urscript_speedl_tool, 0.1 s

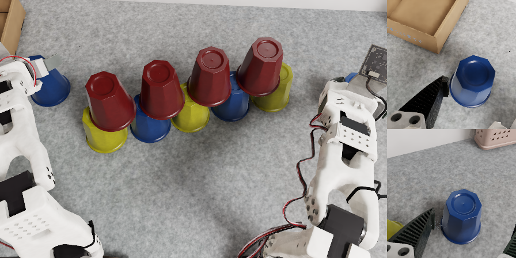R 252 456 276, 35 55 75, 90 1 -43, 72. L -258 460 302, -33 68 65, 89 0 45, 72. Camera 559, 2 91 41, 100 -2 0

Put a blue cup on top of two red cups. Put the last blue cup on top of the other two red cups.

speedl(in_tool([-0.002, 0.010, 0.013, 0.00, -0.03, 0.00]), a=5) # right
rq_move(88) # right
speedl(in_tool([0.014, 0.002, 0.009, 0.00, 0.00, 0.00]), a=5) # left
rq_move(86) # left
